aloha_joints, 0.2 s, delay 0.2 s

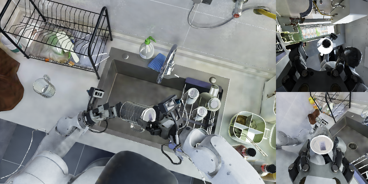R joints 62 -55 -46 -123 60 -18 10, 324 65 360, 9 91 -41, 79 -31 -52, 77. L joints 117 -68 -95 -120 -46 -27 -47, 315 183 266, 62 -62 48, -29 39 88, 101. Camera 185 19 1173, 23 13 -96, 49 -87 0
[2.042, -1.187, -1.665, -2.086, -0.802, -0.465, -0.817, 0.84, 1.091, -0.954, -0.807, -2.145, 1.055, -0.308, 0.180, 0.64]

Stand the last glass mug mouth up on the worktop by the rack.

[1.998, -1.227, -1.551, -2.100, -0.888, -0.448, -0.787, 0.85, 1.091, -0.954, -0.807, -2.145, 1.055, -0.308, 0.180, 0.30]
